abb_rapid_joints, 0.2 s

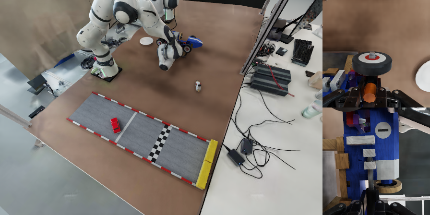R joints 7 41 21 -123 104 108 104, 402 -33 127, -10 99 -1, 1 1 100, 18. L joints -42 39 -35 -90 26 106 1, 238 -51 142, -3 25 -97, -100 -8 0, 23. Camera 846 -1128 869, -28 48 -83, 87 49 -2
T_ROB_R: MoveAbsJ [7.3,41.3,20.6,-122.5,103.5,108.5,104.3], vmax, fine, tool0;
T_ROB_R: g_MoveTo 18.2;
T_ROB_L: MoveAbsJ [-41.9,39.4,-35.4,-90.0,26.1,106.3,1.5], vmax, fine, tool0;
T_ROB_L: g_MoveTo 23.0;

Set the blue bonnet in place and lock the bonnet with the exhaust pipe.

T_ROB_R: MoveAbsJ [7.1,40.1,21.2,-125.1,105.1,108.4,101.5], vmax, fine, tool0;
T_ROB_R: g_MoveTo 0.0;
T_ROB_L: MoveAbsJ [-42.1,39.8,-35.3,-89.7,26.2,106.3,1.4], vmax, fine, tool0;
T_ROB_L: g_MoveTo 0.4;
